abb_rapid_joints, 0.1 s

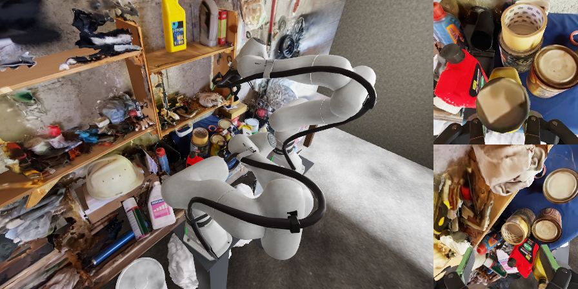R joints -3 -59 20 -162 36 131 46, 359 -163 373, 46 27 -85, -64 -57 -52, 86. L joints -7 -72 -101 -161 -41 143 -70, 203 -17 150, 78 14 -62, 17 -99 -1, 39. Camera -425 614 976, 54 -52 -66, -69 -72 0
T_ROB_R: MoveAbsJ [-3.0,-59.0,19.7,-162.1,36.0,131.4,46.4], vmax, fine, tool0;
T_ROB_R: g_MoveTo 85.6;
T_ROB_L: MoveAbsJ [-7.5,-72.3,-100.7,-160.9,-41.0,142.6,-69.6], vmax, fine, tool0;
T_ROB_L: g_MoveTo 39.4;

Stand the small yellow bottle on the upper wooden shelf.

T_ROB_R: MoveAbsJ [-2.9,-53.9,23.2,-166.6,42.8,133.7,54.4], vmax, fine, tool0;
T_ROB_L: MoveAbsJ [-8.5,-74.6,-99.8,-161.6,-39.9,142.2,-69.1], vmax, fine, tool0;
T_ROB_L: g_MoveTo 20.2;
